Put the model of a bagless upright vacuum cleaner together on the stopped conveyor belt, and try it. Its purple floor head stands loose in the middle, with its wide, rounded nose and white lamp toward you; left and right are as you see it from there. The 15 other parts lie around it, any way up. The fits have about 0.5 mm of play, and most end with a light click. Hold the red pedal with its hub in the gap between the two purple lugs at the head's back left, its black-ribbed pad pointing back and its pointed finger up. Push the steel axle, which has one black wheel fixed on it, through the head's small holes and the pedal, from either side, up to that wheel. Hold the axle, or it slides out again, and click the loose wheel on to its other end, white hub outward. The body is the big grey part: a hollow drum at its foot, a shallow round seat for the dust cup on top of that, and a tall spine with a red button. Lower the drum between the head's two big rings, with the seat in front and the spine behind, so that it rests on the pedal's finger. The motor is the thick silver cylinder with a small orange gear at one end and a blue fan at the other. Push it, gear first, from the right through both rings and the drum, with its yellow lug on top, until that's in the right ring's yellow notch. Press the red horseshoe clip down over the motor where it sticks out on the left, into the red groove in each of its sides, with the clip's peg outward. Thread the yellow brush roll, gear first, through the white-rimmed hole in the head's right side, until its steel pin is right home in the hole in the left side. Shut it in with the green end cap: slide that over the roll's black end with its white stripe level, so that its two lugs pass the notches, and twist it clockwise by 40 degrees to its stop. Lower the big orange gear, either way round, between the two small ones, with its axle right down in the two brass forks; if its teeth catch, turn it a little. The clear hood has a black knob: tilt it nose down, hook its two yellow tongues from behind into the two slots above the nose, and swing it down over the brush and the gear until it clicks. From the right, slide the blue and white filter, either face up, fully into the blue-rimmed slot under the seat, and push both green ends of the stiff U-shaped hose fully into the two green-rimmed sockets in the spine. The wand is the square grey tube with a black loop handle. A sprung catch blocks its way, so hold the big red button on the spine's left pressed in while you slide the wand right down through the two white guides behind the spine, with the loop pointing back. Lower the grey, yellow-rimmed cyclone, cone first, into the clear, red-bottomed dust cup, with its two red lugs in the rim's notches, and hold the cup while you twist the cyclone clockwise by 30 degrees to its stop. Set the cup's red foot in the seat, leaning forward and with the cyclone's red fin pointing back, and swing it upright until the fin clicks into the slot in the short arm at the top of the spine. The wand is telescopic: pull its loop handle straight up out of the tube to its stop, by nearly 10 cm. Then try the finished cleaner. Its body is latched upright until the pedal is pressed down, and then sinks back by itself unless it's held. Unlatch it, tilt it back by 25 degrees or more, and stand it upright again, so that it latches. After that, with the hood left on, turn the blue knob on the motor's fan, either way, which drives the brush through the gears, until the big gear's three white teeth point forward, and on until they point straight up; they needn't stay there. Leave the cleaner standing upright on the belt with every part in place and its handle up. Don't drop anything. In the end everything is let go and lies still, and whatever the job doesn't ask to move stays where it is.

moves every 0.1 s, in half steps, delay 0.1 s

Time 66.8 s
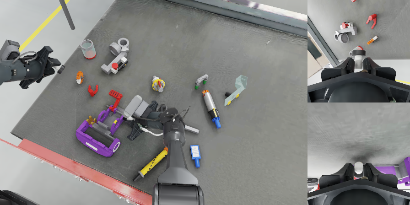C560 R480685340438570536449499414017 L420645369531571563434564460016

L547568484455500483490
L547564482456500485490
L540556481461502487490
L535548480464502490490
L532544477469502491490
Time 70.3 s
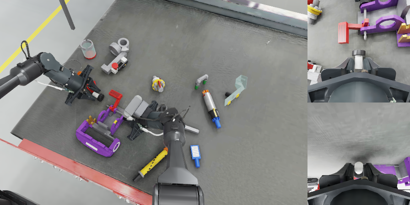C560 R480685340438570536449499414017 L445681364554584501453532418016

L503494469489506498490
L502494478493504498490
L501496487
L502498495
hold
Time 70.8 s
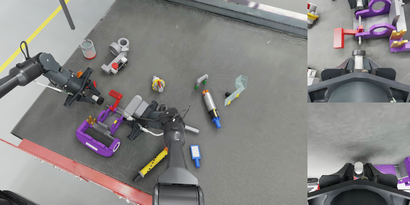C560 R480685340438570536449499414017 L446680360555583496451528417016

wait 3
L500506500497500499490
L502512499
L504516499
L506520498496502500490
L509522496
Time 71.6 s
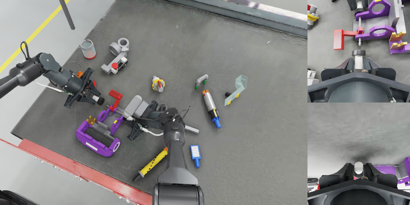C560 R480685340438570536449499414017 L446681360556583495452527417016

L509520496
L506512500
L503510501
L501510504
L501510504
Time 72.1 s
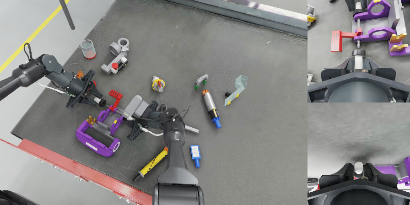C560 R480685340438570536449499414017 L448682359556583493451526417016

L500510504
L500508504
L500504504
hold
hold
